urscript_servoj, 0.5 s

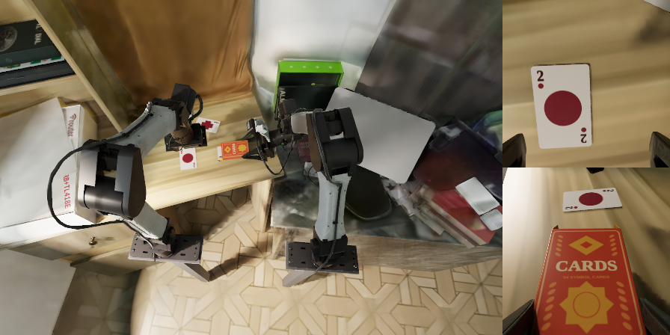R joints 15 121 70 -27 -66 -76, 331 18 48, -16 90 -41, 99 16 -4, 62. L joints -8 89 61 -49 -3 -19, 311 197 82, 23 2 -97, 21 -98 2, 77. Camera -153 -23 848, 46 2 -89, 6 -100 1
servoj([0.2628, 2.1189, 1.2176, -0.4762, -1.1483, -1.3190]) # right
rq_move(93) # right
servoj([-0.1332, 1.5518, 1.0561, -0.8520, -0.0561, -0.3401]) # left
rq_move(55) # left

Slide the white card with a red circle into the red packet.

rq_move(151) # right
servoj([-0.1204, 1.5150, 1.0202, -0.8444, -0.0815, -0.3391]) # left
rq_move(53) # left
